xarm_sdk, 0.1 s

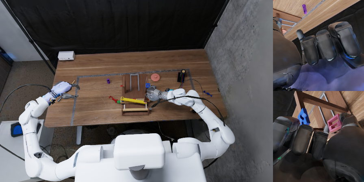R 492 -134 188, 82 -8 -57, -10 -100 0, 30, tips -61 -147 236, -59 -186 237, -27 -148 136, -6 -149 133, 15 -156 127. L 463 397 271, 18 -38 -91, 96 -14 25, 36, tips -56 149 230, -55 195 230, -23 156 128, -5 159 123, 14 165 116. Camera -113 17 1304, 48 -2 -87, -4 -100 0
right.set_servo_cartesian([491.8, -133.8, 188.2, 179.8, -55.5, -5.6])
right.set_gripper_position(272)
right.move_thumb(-61.0, -146.5, 236.1)
right.move_index(-58.9, -185.8, 236.6)
right.move_middle(-27.1, -148.3, 136.4)
right.move_ring(-5.8, -149.4, 133.4)
right.move_little(15.1, -155.8, 127.4)
left.set_servo_cartesian([463.3, 397.5, 271.4, 164.4, 19.8, 76.4])
left.set_gripper_position(329)
left.move_thumb(-56.0, 149.1, 229.6)
left.move_index(-55.1, 194.8, 229.8)
left.move_middle(-22.9, 156.3, 128.2)
left.move_ring(-4.6, 158.9, 123.4)
left.move_little(13.6, 165.1, 116.2)

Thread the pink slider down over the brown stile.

right.set_servo_cartesian([489.2, -115.3, 181.0, 179.3, -57.5, -3.1])
right.set_gripper_position(0)
right.move_middle(-27.1, -148.2, 136.5)
left.set_servo_cartesian([463.4, 397.5, 271.6, 164.4, 19.9, 76.5])
left.set_gripper_position(355)
left.move_thumb(-56.0, 149.4, 229.5)
left.move_ring(-4.5, 158.7, 123.6)
